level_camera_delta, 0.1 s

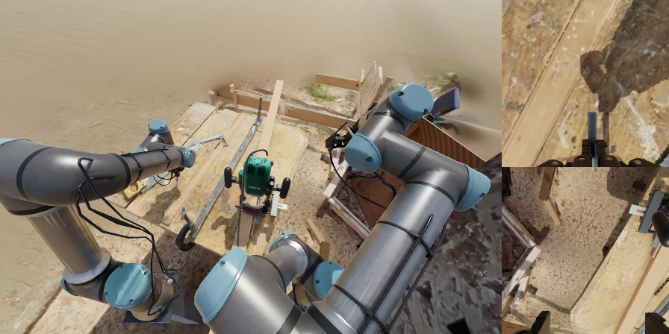R 324 496 503, -1 89 46, -100 0 -1, 87. L -361 851 658, 0 100 -1, -100 0 -9, 7. Camera 923, 2 77 64, 100 -2 0

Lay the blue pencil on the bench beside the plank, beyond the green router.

R500500500500500500501 L504500504500502500493
